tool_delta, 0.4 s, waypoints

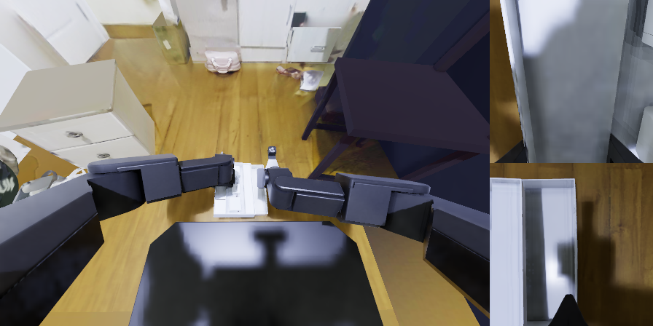R 92 554 255, 0 91 42, 100 0 0, 0. L -103 629 249, -17 98 -12, 98 17 4, 45. Base. Camera 761, 0 86 50, 100 0 0

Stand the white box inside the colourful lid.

R500500500 L505521496500500503489 B500500500
